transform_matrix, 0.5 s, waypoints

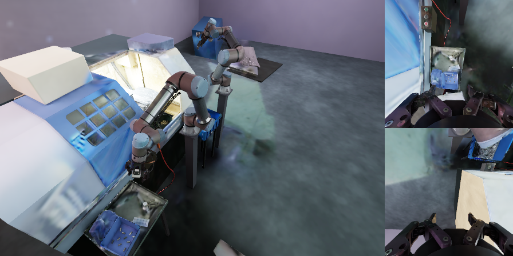R 378 -444 418, 47 1 -88, -2 100 0, 88. L -9 1055 173, 14 25 -96, -98 -9 -17, 88. Camera -584 1388 1117, 36 -64 -68, -87 -50 0
right matrix: -0.882 -0.024 0.470 0.378 -0.020 1.000 0.014 -0.444 -0.471 0.003 -0.882 0.418; gripper: 0.088
left matrix: 0.129 -0.981 0.142 -0.009 -0.964 -0.090 0.251 1.055 -0.233 -0.170 -0.958 0.173; gripper: 0.088

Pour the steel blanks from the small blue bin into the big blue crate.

left matrix: 0.130 -0.982 0.136 -0.017 -0.982 -0.108 0.157 1.213 -0.139 -0.154 -0.978 0.064
